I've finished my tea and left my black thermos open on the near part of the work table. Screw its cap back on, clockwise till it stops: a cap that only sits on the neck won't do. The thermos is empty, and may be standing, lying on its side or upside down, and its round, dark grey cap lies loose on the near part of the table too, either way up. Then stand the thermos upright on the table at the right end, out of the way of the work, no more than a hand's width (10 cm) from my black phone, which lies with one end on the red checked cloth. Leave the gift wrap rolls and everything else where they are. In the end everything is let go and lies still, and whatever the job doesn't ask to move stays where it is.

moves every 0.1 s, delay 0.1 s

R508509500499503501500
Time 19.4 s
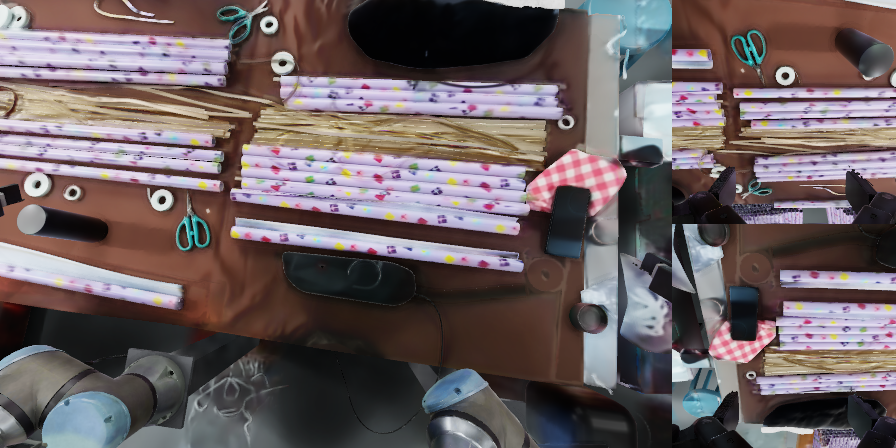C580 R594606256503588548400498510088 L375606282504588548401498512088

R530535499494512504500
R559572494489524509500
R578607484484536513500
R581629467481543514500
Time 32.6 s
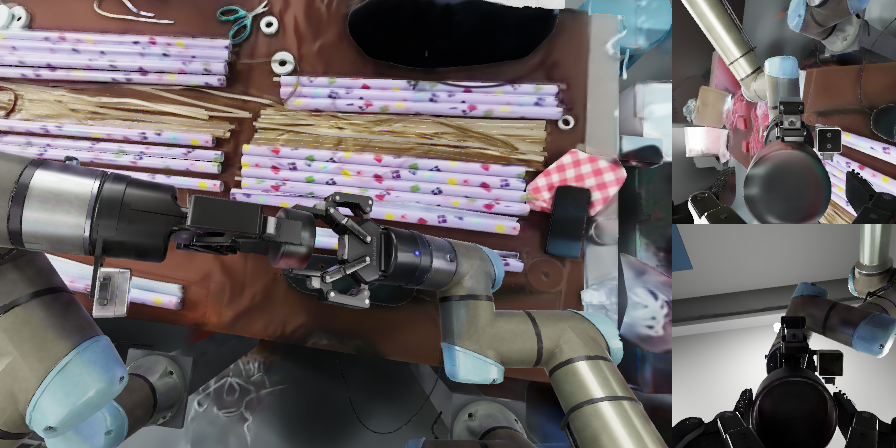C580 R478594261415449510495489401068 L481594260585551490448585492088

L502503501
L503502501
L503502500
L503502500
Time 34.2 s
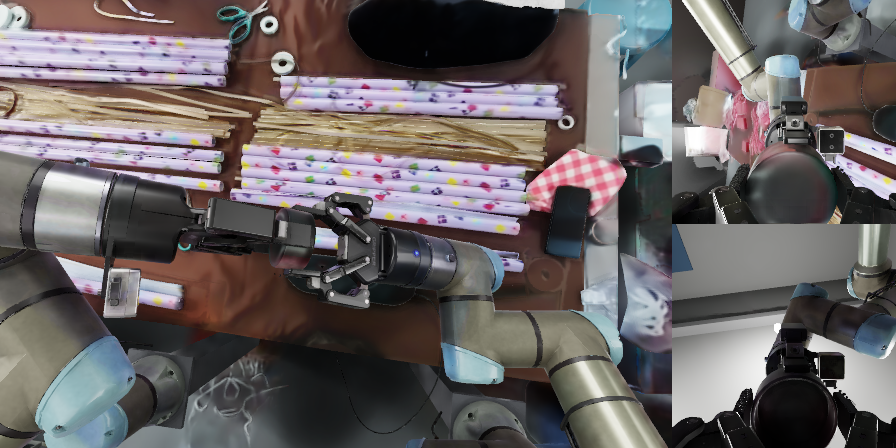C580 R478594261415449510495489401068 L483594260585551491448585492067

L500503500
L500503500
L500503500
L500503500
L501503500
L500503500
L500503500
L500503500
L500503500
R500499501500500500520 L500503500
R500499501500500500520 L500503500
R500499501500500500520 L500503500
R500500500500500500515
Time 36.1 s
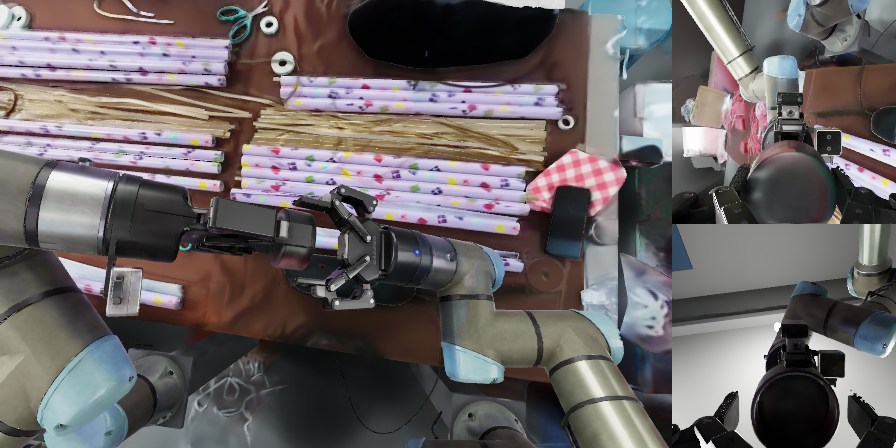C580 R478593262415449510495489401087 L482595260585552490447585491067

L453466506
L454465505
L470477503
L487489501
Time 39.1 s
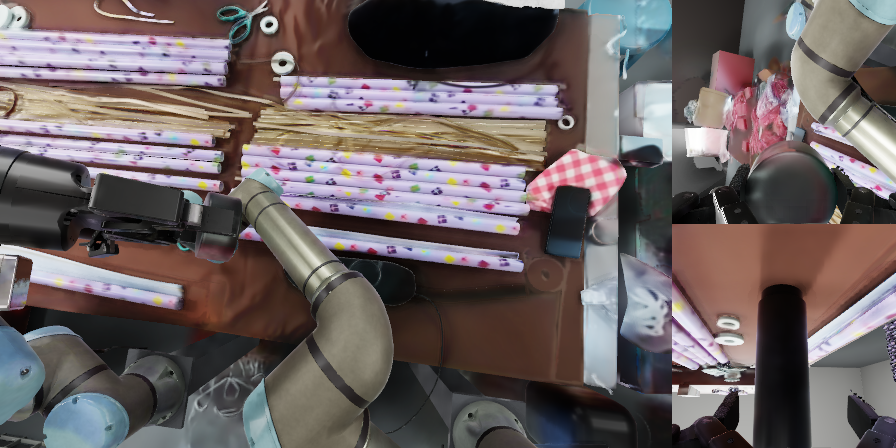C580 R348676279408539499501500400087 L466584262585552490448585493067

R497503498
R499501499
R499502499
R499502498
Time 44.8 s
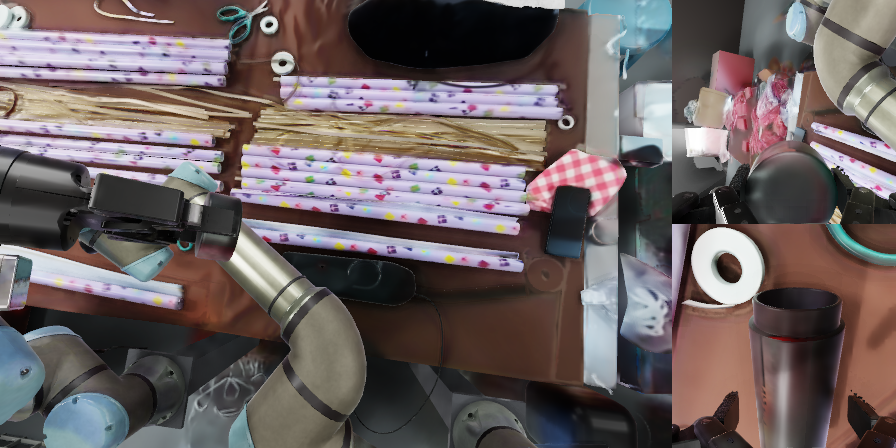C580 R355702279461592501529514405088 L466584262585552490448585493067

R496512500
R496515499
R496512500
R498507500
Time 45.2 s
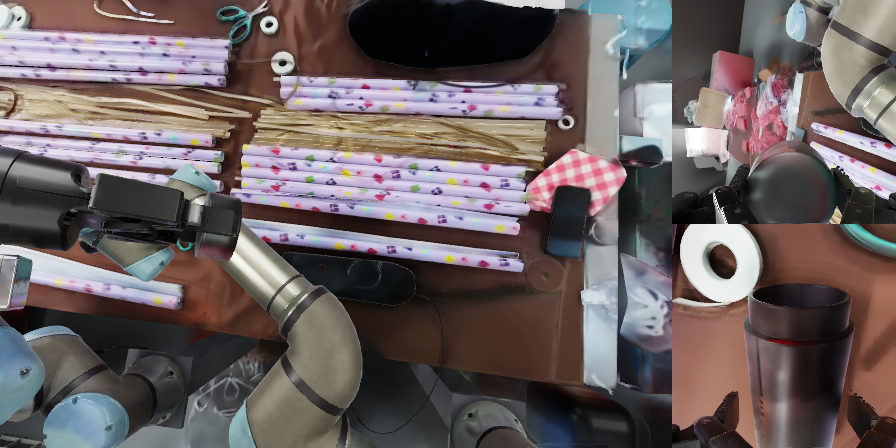C580 R353705279461592501529514405088 L466584262585552490448585493067

R499505500
R501503500500499500460
R501503500500499500460
R501503500500499500460
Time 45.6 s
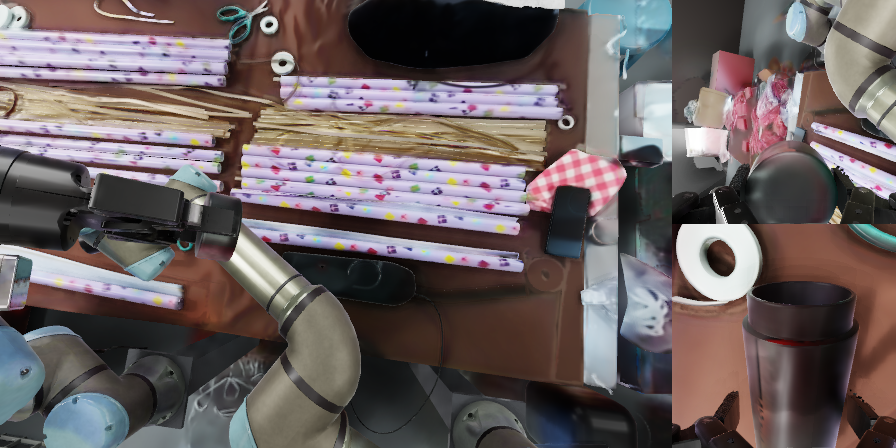C580 R353707279461592501530514406079 L466584262585552490448585493067

R500500501499500500460
R500500501499500500460
R500501501500500500460
R500502500500500500460
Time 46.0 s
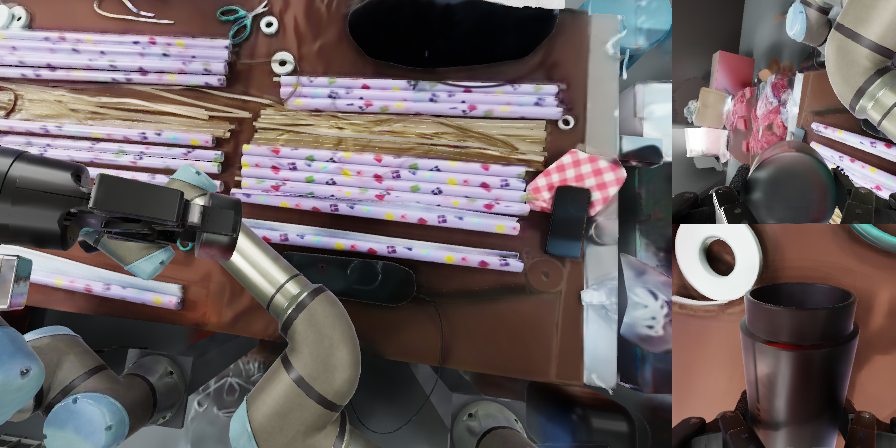C580 R353707279461592500530513406066 L466584262585552490448585493067

hold
hold
hold
hold
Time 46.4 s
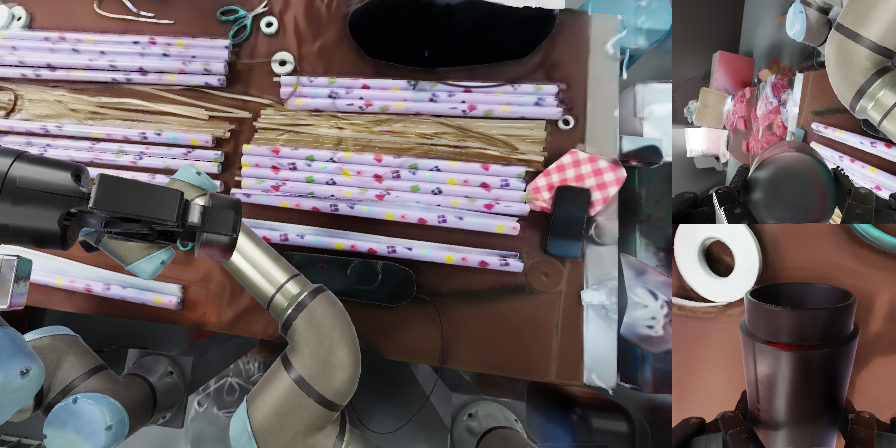C580 R353707279461592501530513406066 L466584262585552490448585493067

R500478500
R500455500
R500436500
R499432501
R500456500
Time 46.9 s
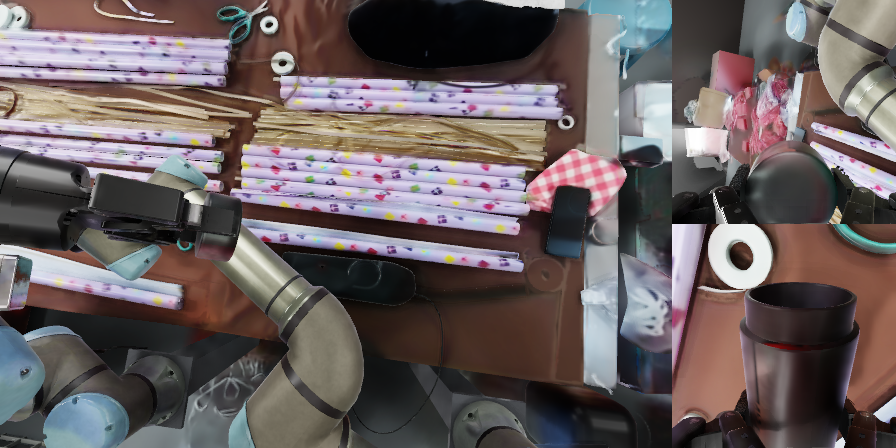C580 R353693279461592500530513406066 L466584262585552490448585493067

R500478500
R500497500
R499497501
R500497501
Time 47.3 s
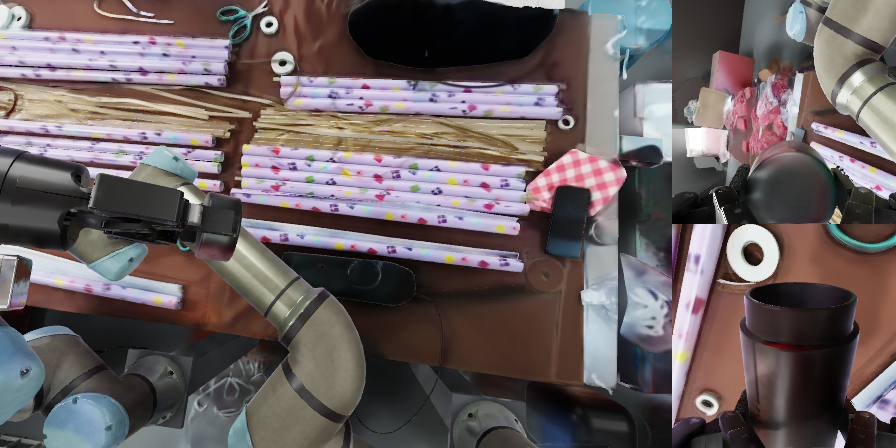C580 R353685279461592500530513406066 L466584262585552490448585493067

hold
hold
R499497501
R499497500
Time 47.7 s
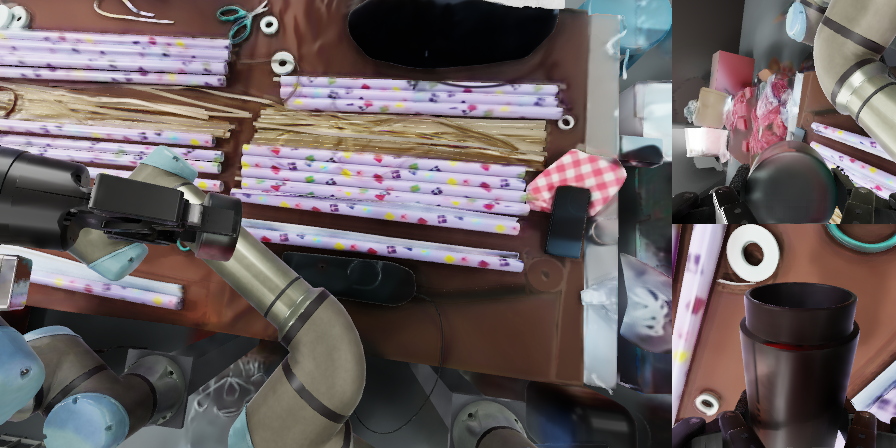C580 R353685279461592500530513406066 L466584262585552490448585493067

R500499500
R501502499
hold
hold
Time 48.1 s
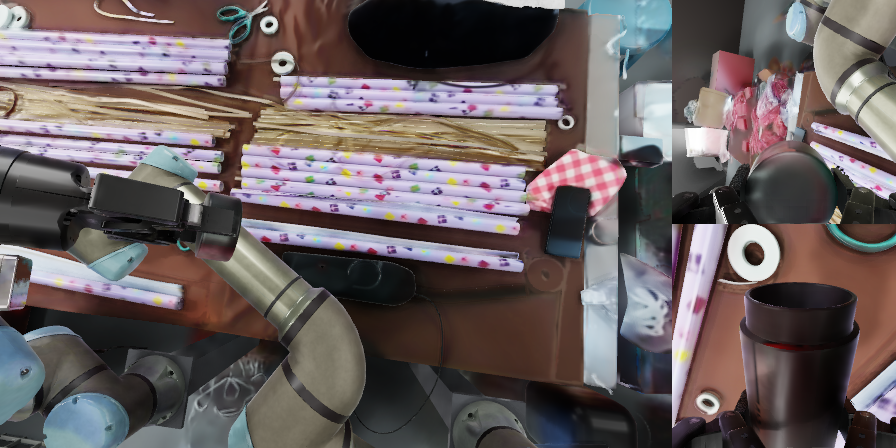C580 R353685279461592500530513406066 L466584262585552490448585493067

hold
hold
R503500501499501499490
R513502505495505497490
R529503510490511495490
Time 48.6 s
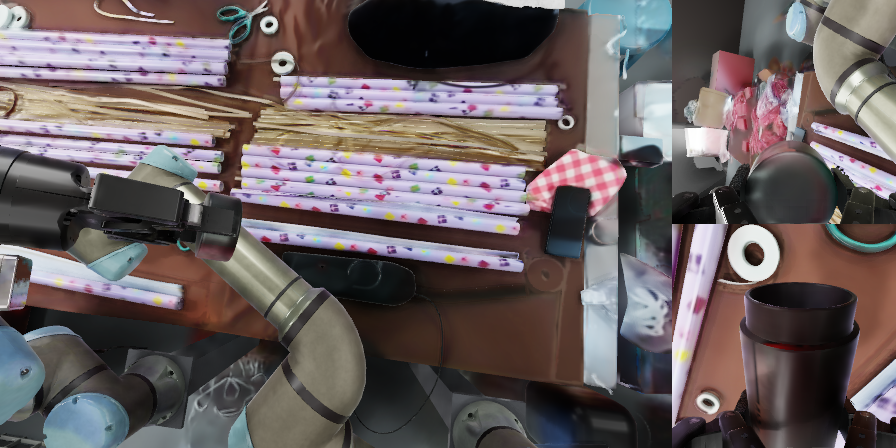C580 R353685279461592500530512405066 L466584262585552490448585493067

R547505514484517492490
R561504513479522489490
R574502512474527486490
R584498509471532484490
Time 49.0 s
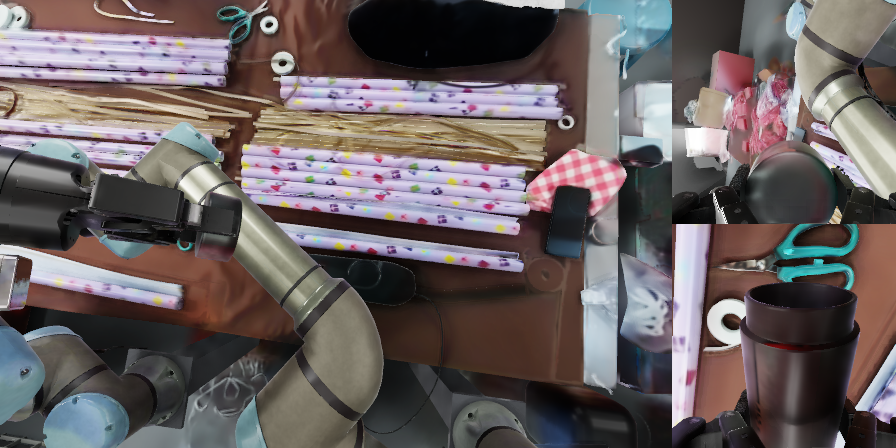C580 R371686283470595488508490401066 L466584262585552490448585493067

R592493504468536482490
R597486497466539480490
R599479490465541478490
R598472483464542476490
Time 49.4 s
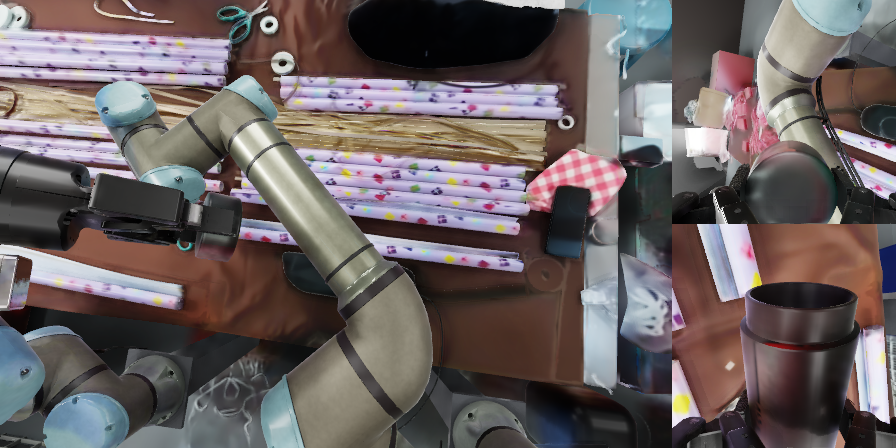C580 R404682284480590461460456420066 L466584262585552490448585493067

R593466478464542475490
R587461474463541474490
R579457472464538474490
R570454471465536475490
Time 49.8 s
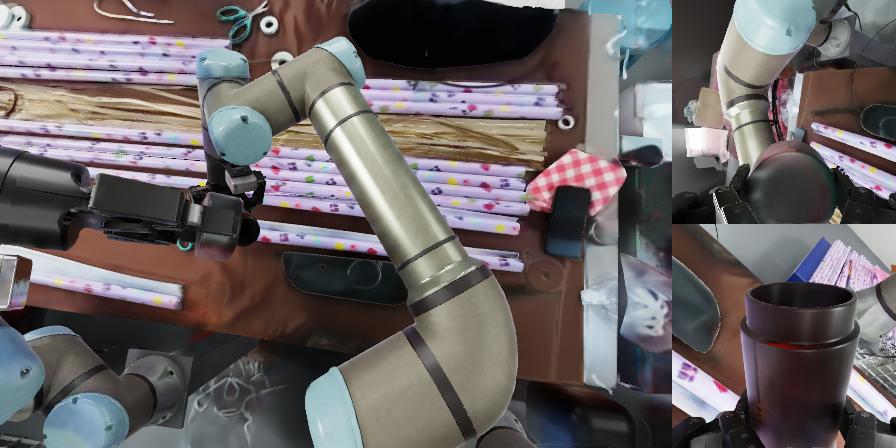C580 R437670276478571434416452476066 L466584262585552490448585493067

R560455472467532476490
R550457474469529478490
R540462478472523481490
R531468482477519484490
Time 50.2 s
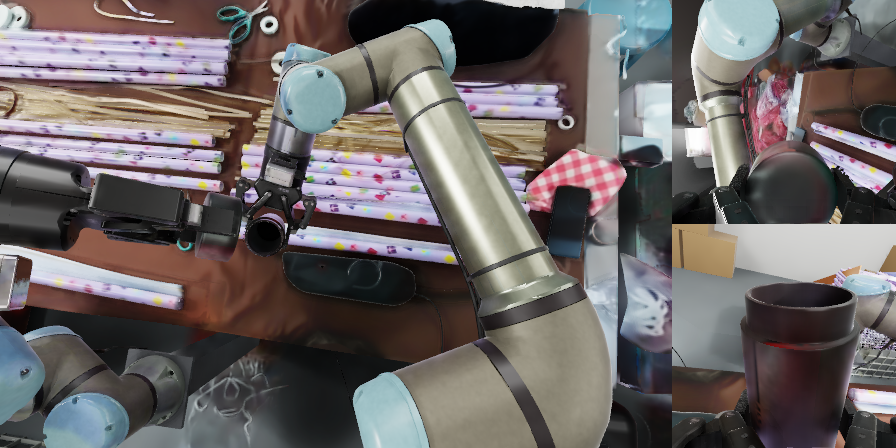C580 R456656267467551421406476523066 L466584262585552490448585493067

R522476487483514488490
R513485492489509493490
R505493497495504497490
R501499499
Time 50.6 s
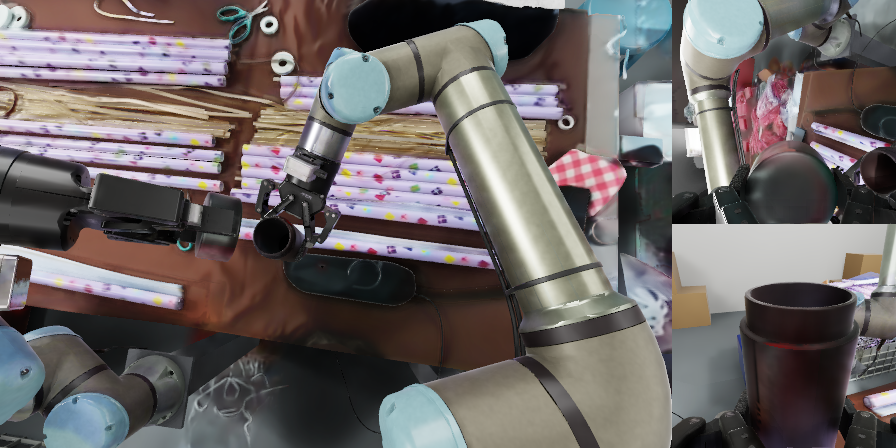C580 R465646262458537417411499545066 L466584262585552490448585493067

hold
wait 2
L502503502499499501490
L507511505494496507490
L513524509488492515490
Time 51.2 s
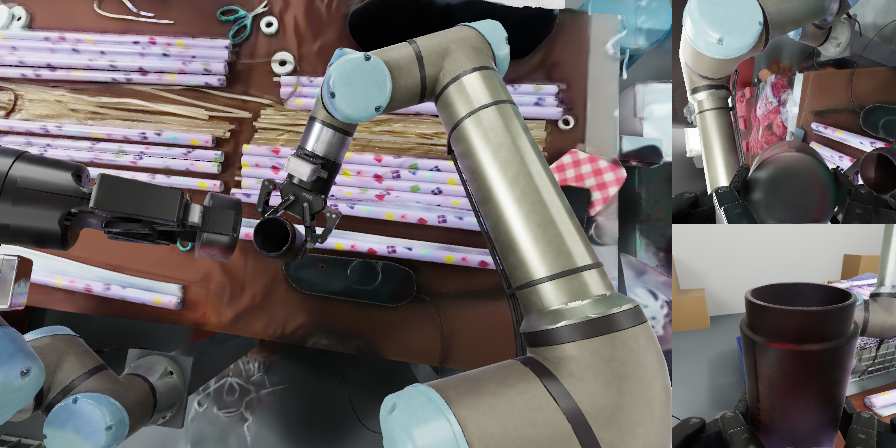C580 R465645262458537417411500546066 L466584262584553490447584491067

L517536510484488524490
L517546509483485530490
L513550506484482535490
L507549503487481539490
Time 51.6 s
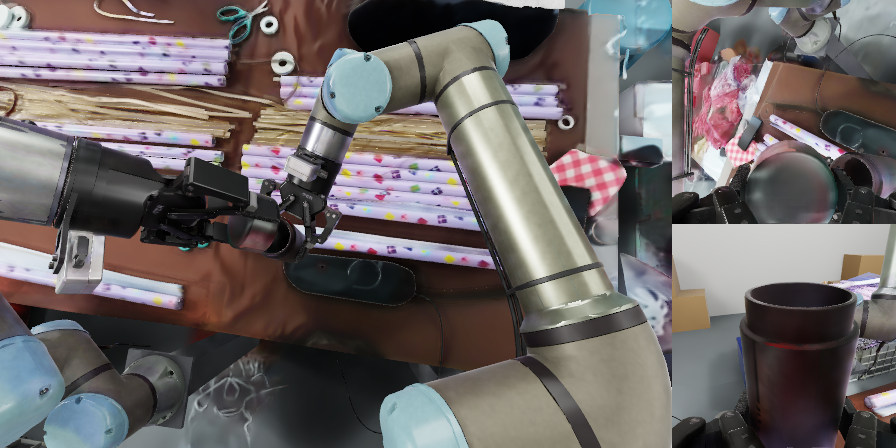C580 R465645262458537417411500546066 L472598265567574490428561468067

L499544500492481540490
L494535499497483539490
L489526499501485535490
L489516500504488530490
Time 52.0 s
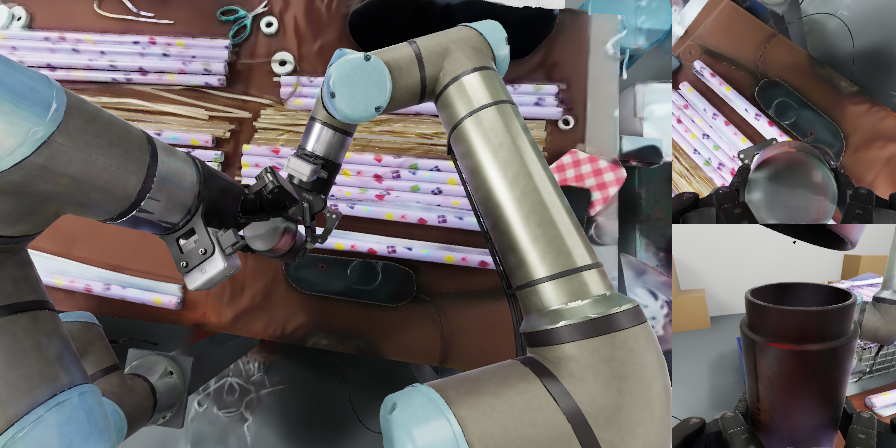C580 R465645262458537417411500546066 L471613266526596493418518446067

L490509500506491522490
L494504500505495514490
L498501500502498506490
hold
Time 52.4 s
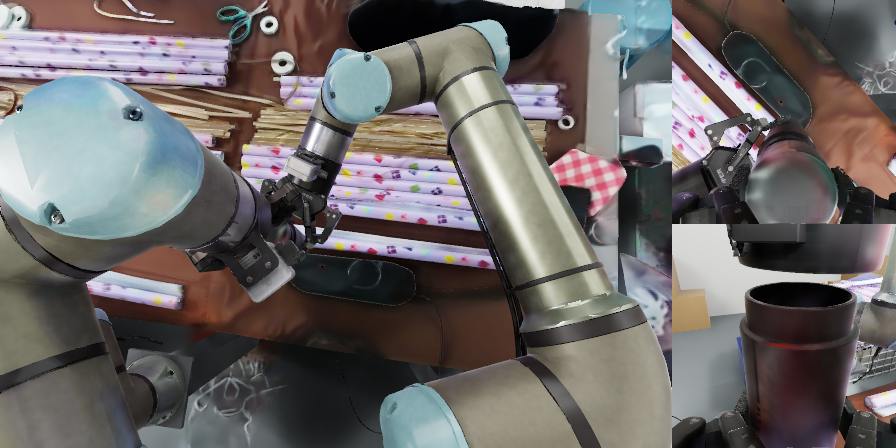C580 R465645262458537417411500546066 L468616265500600500422501438067

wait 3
L500501501
L500502501
L501503500
L501503500
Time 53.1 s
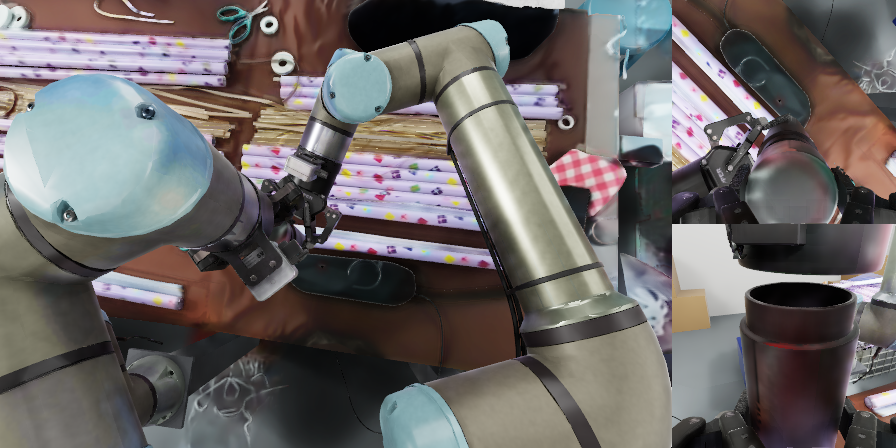C580 R465646262458537417411500546066 L468616266500600500422500438067

L501504499
L501504499
L501504499
L501503499
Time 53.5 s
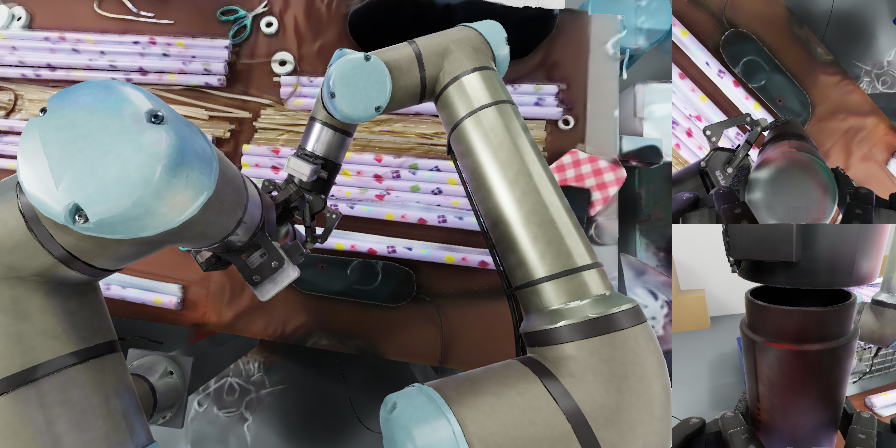C580 R465646262458537417411500546066 L468617266500600500422500438067

L501503499
L501503499
hold
hold
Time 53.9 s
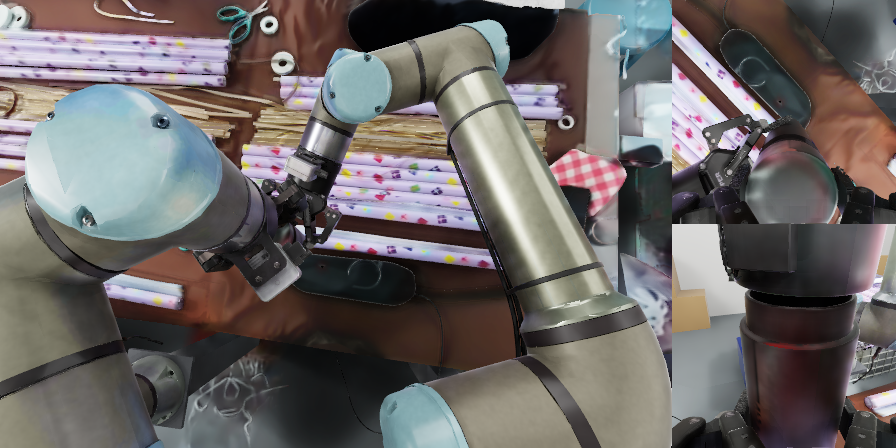C580 R465646262458537417411500546066 L468618265500600500422500438067

hold
hold
hold
hold
hold
L501500499
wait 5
L500500500500507500490
L500501500500514500490
L500501500500519500490
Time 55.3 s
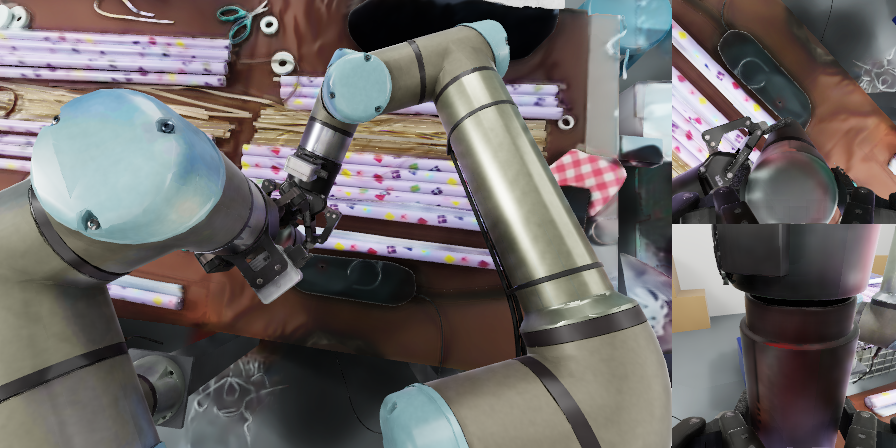C580 R465646262458537417411500546066 L469618265500600500419500441067

L500502499500519500490
L500502499500519500490
L500502499500519500490
L500501500500520500490
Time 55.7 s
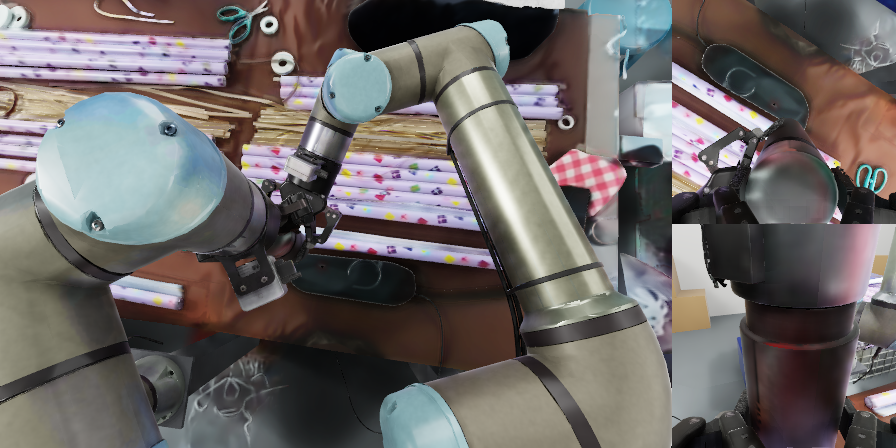C580 R465646262458537417411500545066 L469619265500600500407500462067

L500501500501520501490
L500501500501520502490
L500501500501519503490
L499501500500519503490
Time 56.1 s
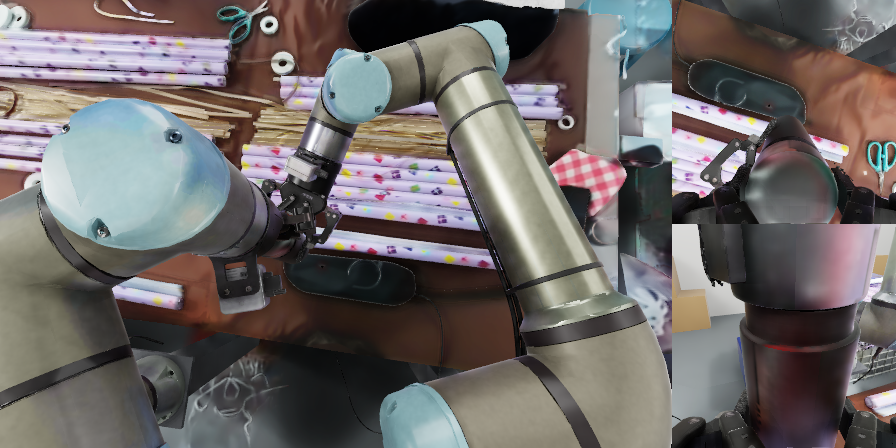C580 R465646262458537417411500545066 L469619265498600501401499486067

L500501500500519502490
L500501499500519501490
L501501499500520501490
L500501499499520501490
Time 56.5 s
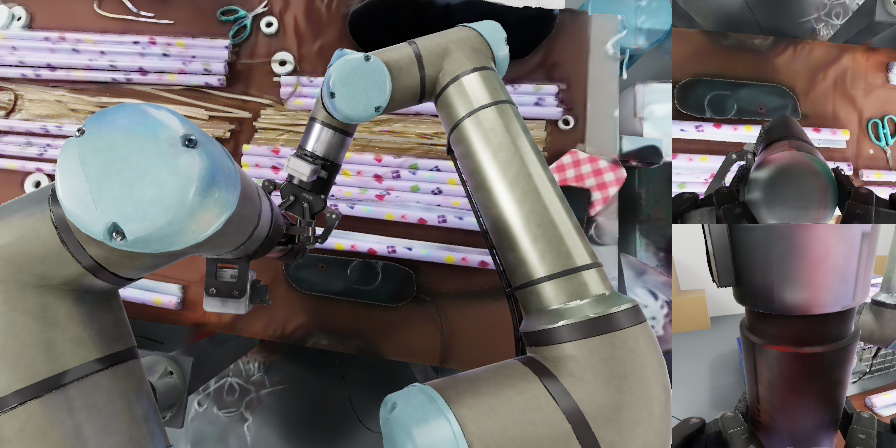C580 R465646262458537417411500546066 L468620265496600502401496510067

L500501500499520501490
L500502500499519501490
L500502500500519501490
L500502500499519500490
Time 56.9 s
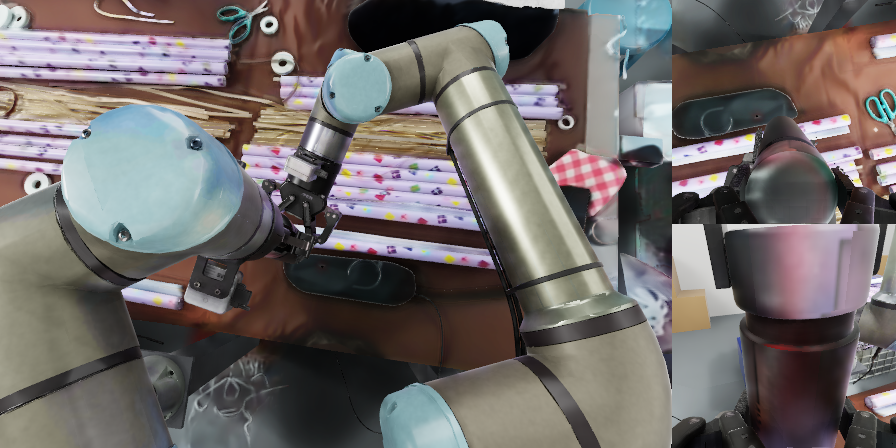C580 R465646262458537417411500545066 L468620265496600502406495534067

L500502500499520500490
L500501500499519500490
L500502500500519500490
L500502500499519500490
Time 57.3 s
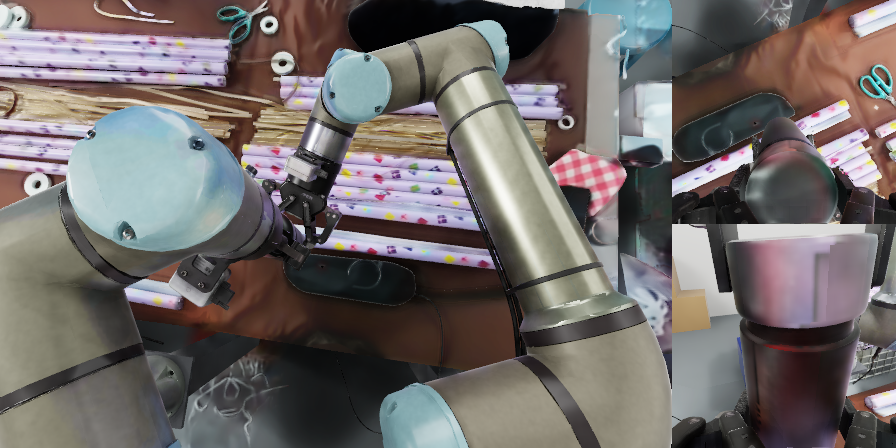C580 R465646262458537417411500545066 L468621265496600502417495555067

L500502500499520500490
L500501500499520501490
L500501500500519501490
L500502500499519501490
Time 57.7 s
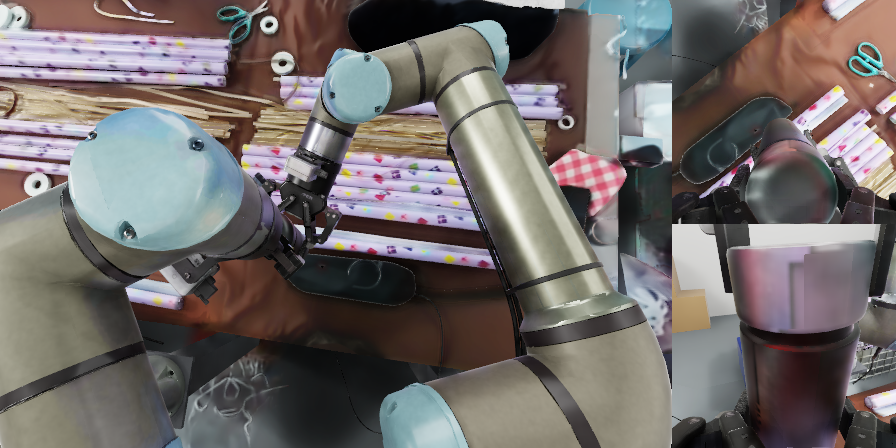C580 R465646262458537417411500546066 L468622265496600502431496572067

L501502500499519500490
L501502500499520500490
L501502499499520499490
L500501499497519497490
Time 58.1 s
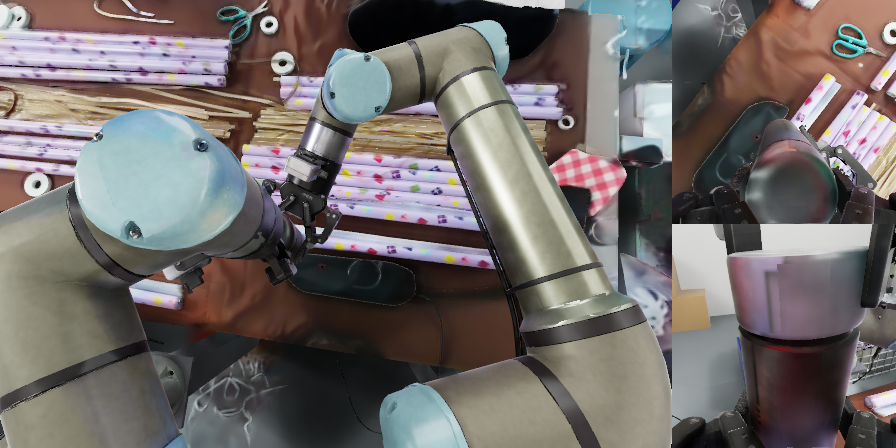C580 R465646262458537417411500545066 L467622265496600503453496588067

L499501499496519497490
L500500500500500500490
L500500500500500500490
L500500500500497500490
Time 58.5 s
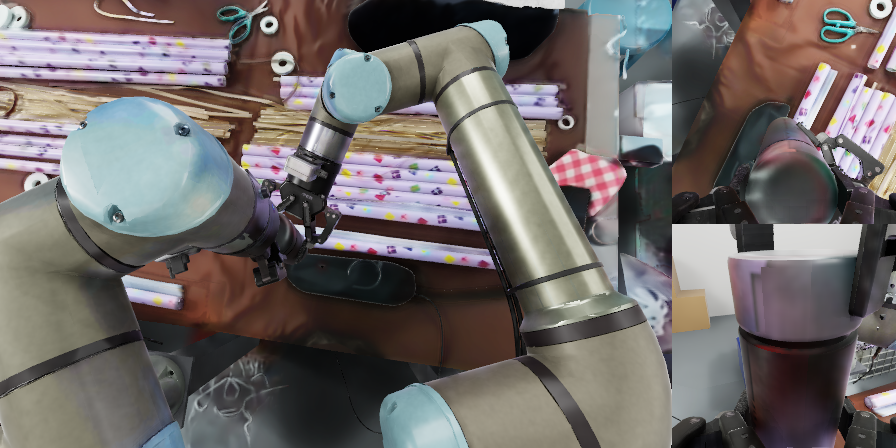C580 R465646262458537417411500546066 L467623265498600501465499594067

L500500500498505499490
hold
L500500500500494500490
L500500500500488500490
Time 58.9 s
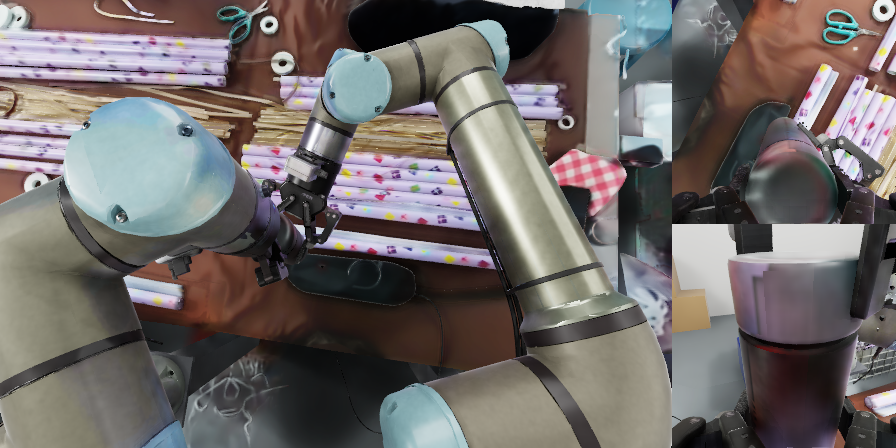C580 R465646262458537417411500545066 L467623265499600500466500594067

L500501500501483500490
L500501500500483500490
L500502500500489500490
L500501500500496500490
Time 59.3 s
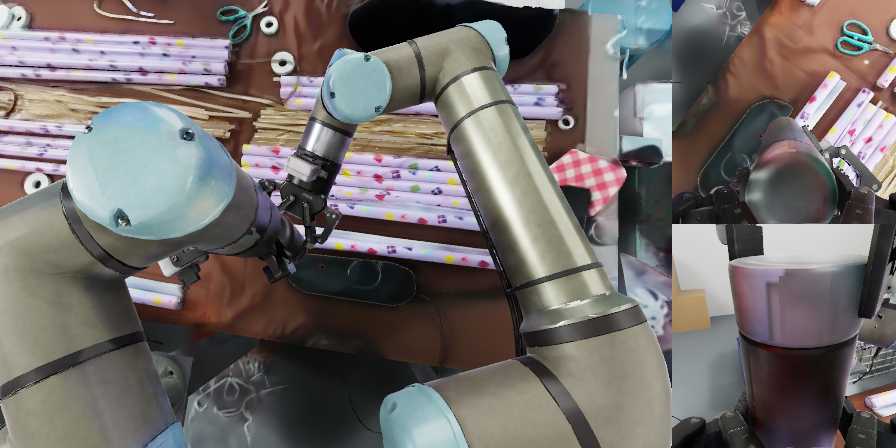C580 R465646262458537417411500546066 L467623265499600500449499586067

L500502500
L500502500
L500502500
hold
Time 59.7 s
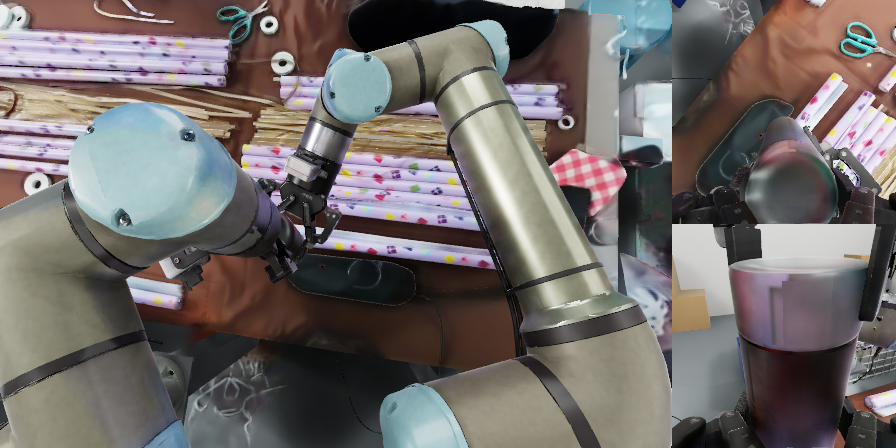C580 R465646262458537417411500545066 L468624265499600500447499585067

L499502500498505499490
L499501500497511499490
L499501499496515498490
L500502500498516499490
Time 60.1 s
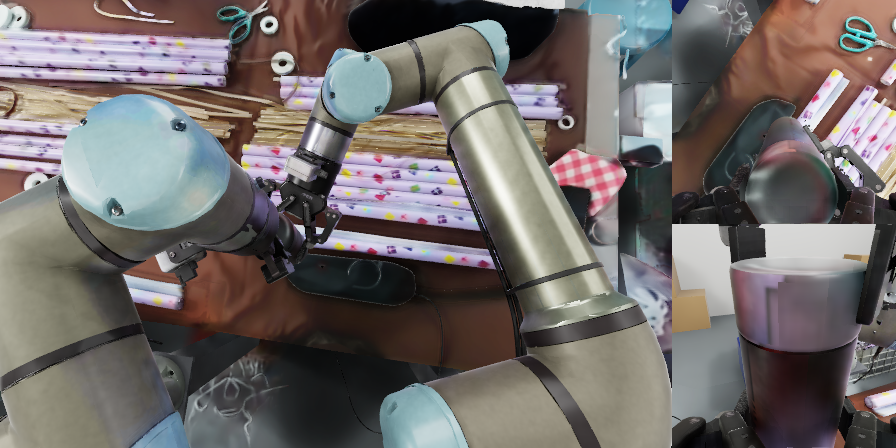C580 R465646262458537417411500545066 L467624265500600499452501588067

L500502500499516500490
L500502500500517500490
L499502499500516501490
L500502499501516500490
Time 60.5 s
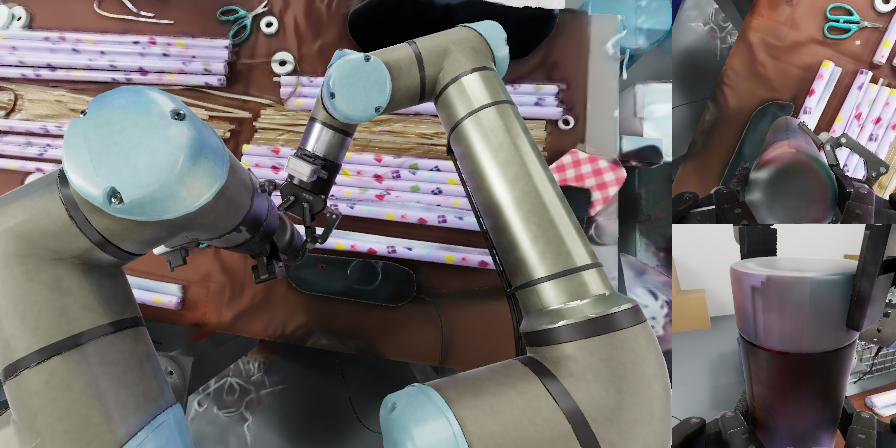C580 R465646262458537417411500545066 L467624265501600497474503596067

L500502499501516500490
L500502500501517500490
L499501500500517500490
R500498500 L499501500499517500490
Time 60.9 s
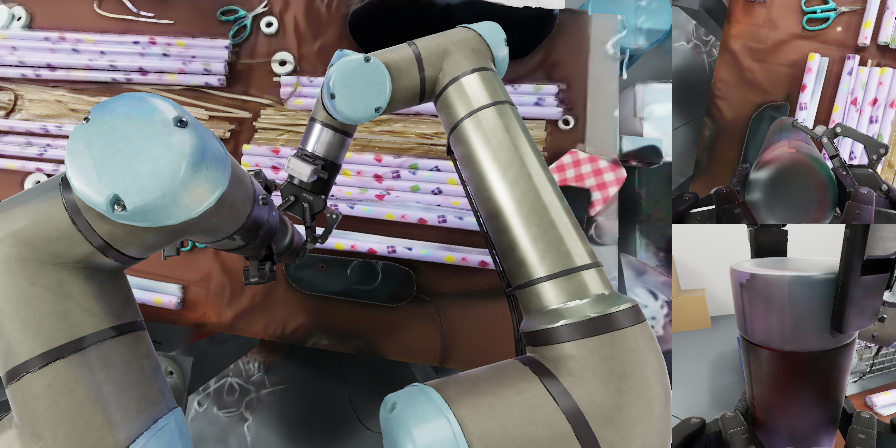C580 R465646262458537417411500545066 L467624265501600498494502600067

R500498500 L499502499499516500490
R500498500 L500502500499516500490
L500502500500516500490
L499502500500516501490
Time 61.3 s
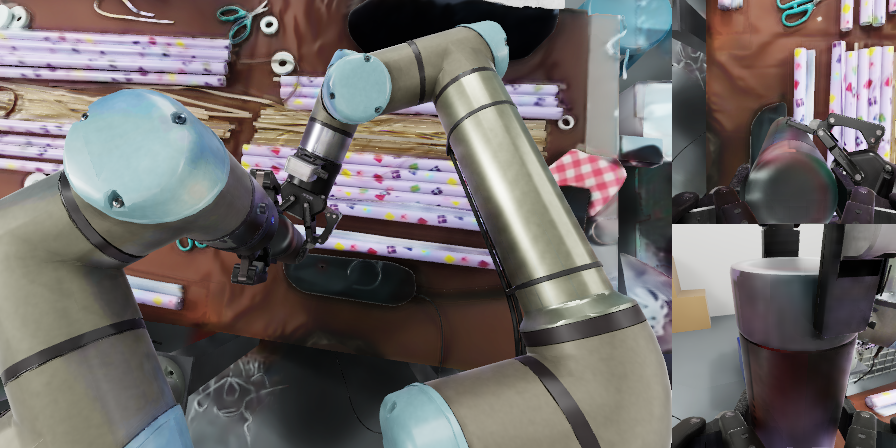C580 R465646261458537417411500545066 L467624265501600497511502599067

R500498501 L500503500500523501490
R500497500 L500502499500516501490
R500497500 L500502499499516500490
L499503499499516500490
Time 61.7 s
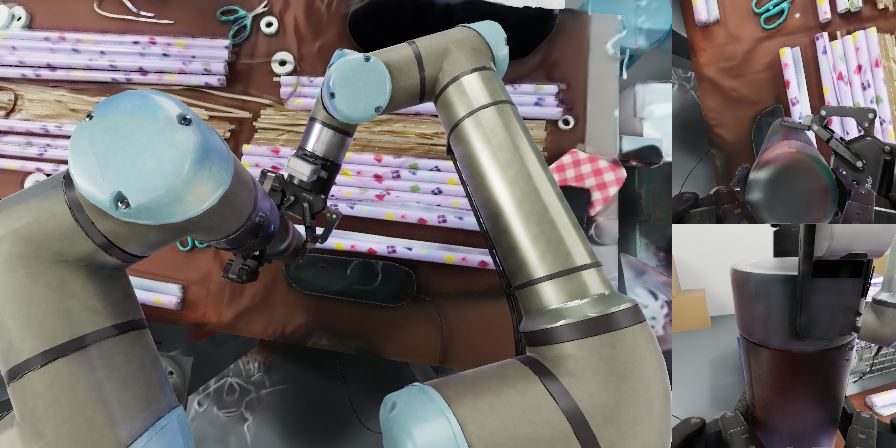C580 R465646262458537417411500545066 L467624266500600498533502594067

L499502499499516500490
L499502499500516500490
L499502500500521500490
L499503500501526499490
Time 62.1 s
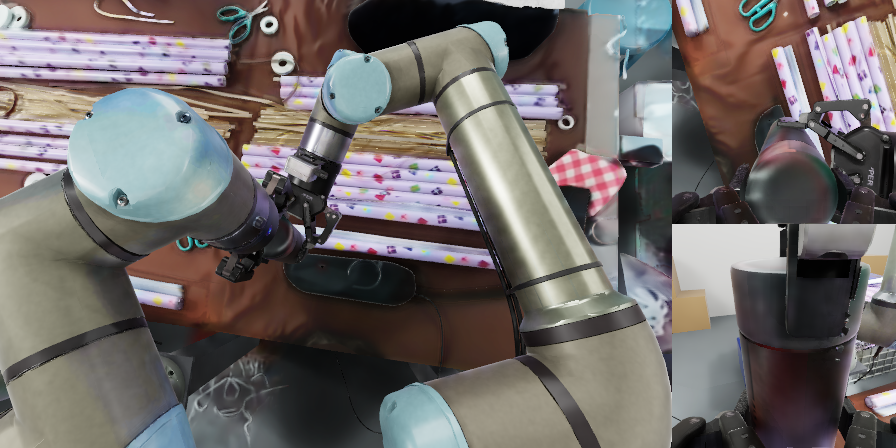C580 R465646261458537417411500546066 L467624265500600497542502591067

R500497500 L499502500501516500490
R500497500 L500503500501516500490
R500497500 L500502500500515501490
R500497500 L500502499499515501490
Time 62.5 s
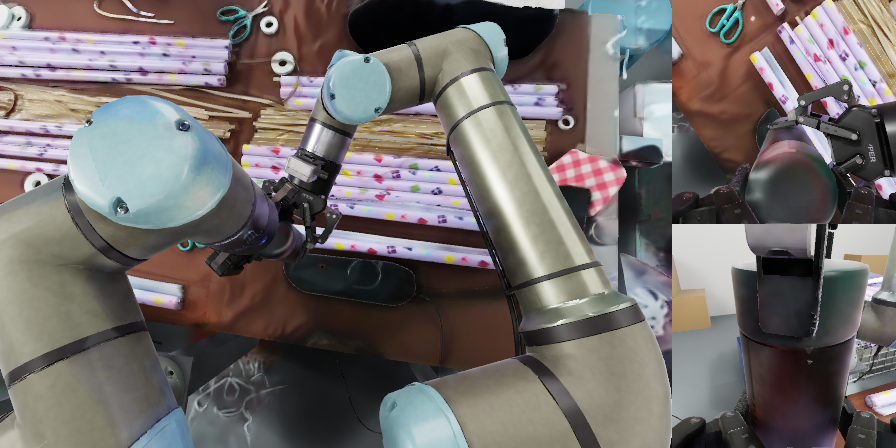C580 R465646262458537417411500545066 L467625266501600498566501575067

R500497500 L499502499499514501490
R500498500 L499502499498513501490
L499502499498512501490
R500498500 L499502499499520499490
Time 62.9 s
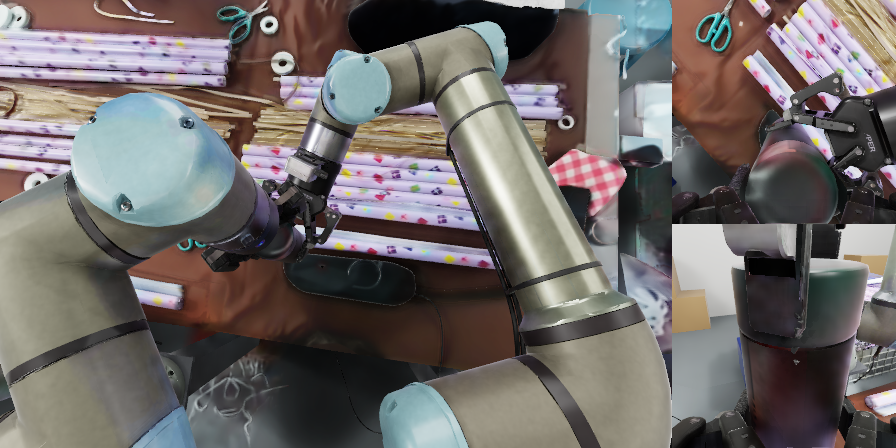C580 R465646261458537417411500546066 L467625266500600498575501566067

L499502499501514498490
L500500500500500500490
L500500500500500500490
L500499500
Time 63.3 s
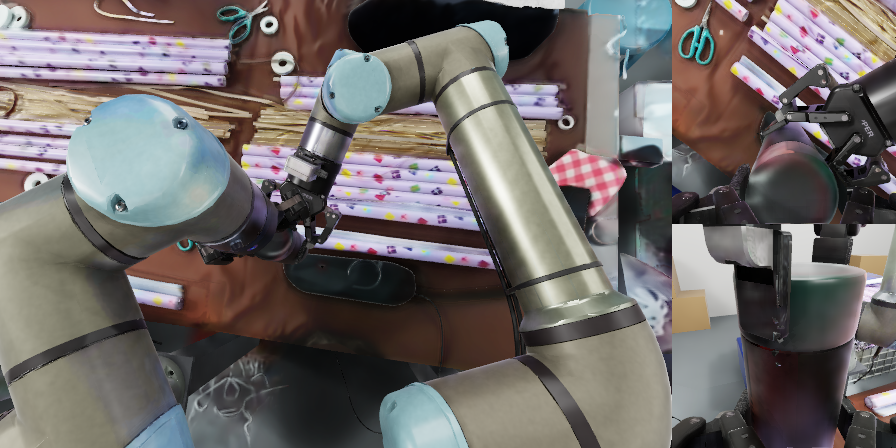C580 R465646262458537417411500546066 L467625266501600497585501553067

L500500500500505499490
hold
L500499500500504500490
L500499500500508500490
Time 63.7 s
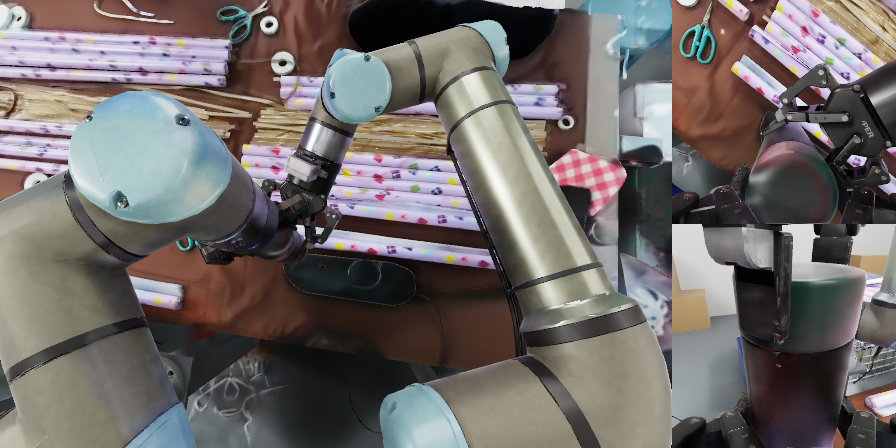C580 R465646262458537417411500546066 L467625266501600497586500551067

L500500500500511500490
L500500500500511500490
L500500500500500500490
L500500500500500500490
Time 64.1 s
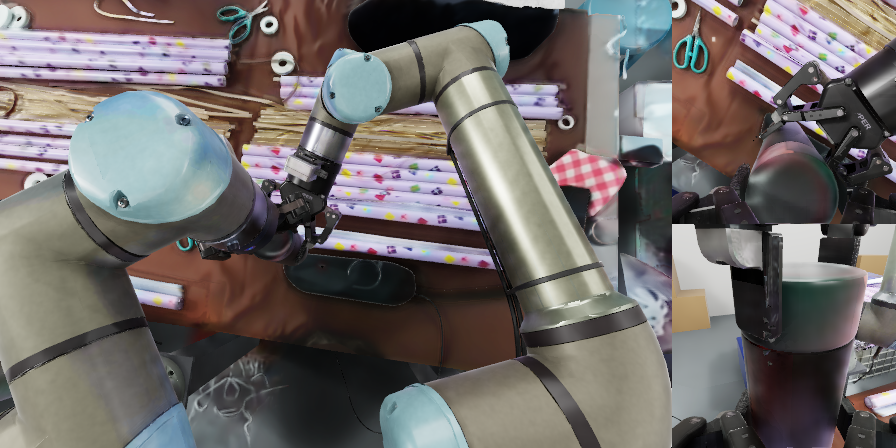C580 R465646262458537417411500546066 L467625266501600497591500542067

hold
hold
hold
hold
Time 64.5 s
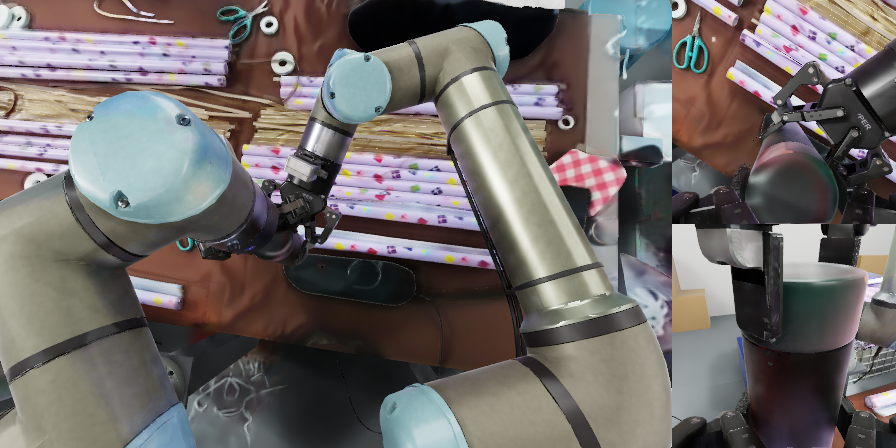C580 R465646262458537417411500546066 L467625266501600497591500542067

L500500500500500500521
L500500500500500500521
L500500500500500500521
L500500500500500500513
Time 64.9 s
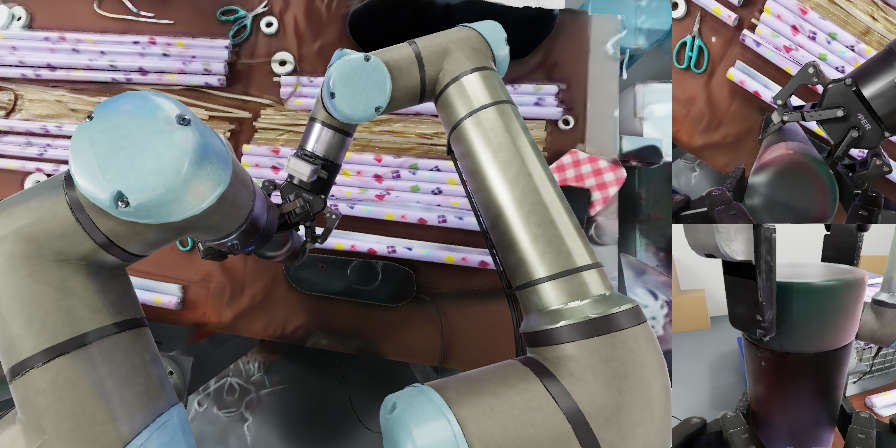C580 R465646262458537417411500545066 L467625266501600497591500542081

L500482500
L500464501
L500449502
L499451502
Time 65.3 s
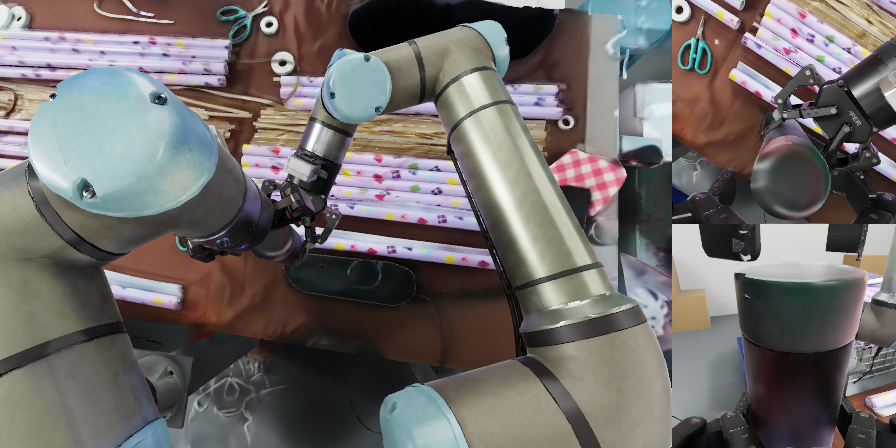C580 R465646262458537417411500545066 L467619266501600497591500542088

L500469501
L500487501
hold
hold
